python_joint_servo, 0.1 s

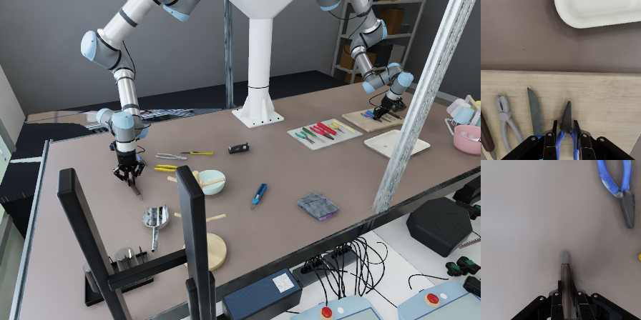R joints 72 -105 79 -48 125 -166, 373 -869 17, 2 -8 -100, -17 98 -9, 18. L joints -59 -94 -87 -94 -138 -22, 419 638 34, -34 2 -94, -6 -100 0, 30. Camera 1445 -870 789, -74 38 -56, 45 89 0
right.servo_j([1.253, -1.840, 1.373, -0.843, 2.181, -2.895])
right.gripper.move(0.018)
left.servo_j([-1.037, -1.636, -1.520, -1.637, -2.400, -0.380])
left.gripper.move(0.030)

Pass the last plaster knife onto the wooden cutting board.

right.servo_j([1.285, -1.853, 1.422, -0.900, 2.189, -2.933])
right.gripper.move(0.000)
left.servo_j([-1.055, -1.629, -1.560, -1.585, -2.402, -0.352])
